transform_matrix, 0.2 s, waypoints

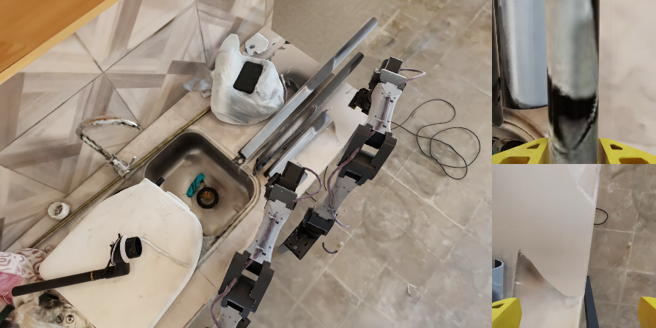R 119 -649 148, 2 -23 -97, -99 -13 1, 66. L 176 -255 77, 26 -33 -91, -96 2 -28, 25. Camera 69 30 1071, 23 -25 -94, -74 -67 0
right matrix: 0.132 -0.991 0.024 0.119 -0.964 -0.134 -0.228 -0.649 0.229 0.006 -0.973 0.148; gripper: 0.066
left matrix: -0.108 -0.959 0.260 0.176 -0.943 0.016 -0.331 -0.255 0.313 -0.281 -0.907 0.077; gripper: 0.025

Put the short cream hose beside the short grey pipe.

right matrix: 0.132 -0.991 0.017 0.118 -0.965 -0.132 -0.225 -0.649 0.225 0.014 -0.974 0.148
left matrix: -0.110 -0.960 0.258 0.174 -0.943 0.019 -0.331 -0.278 0.313 -0.280 -0.908 0.069; gripper: 0.000
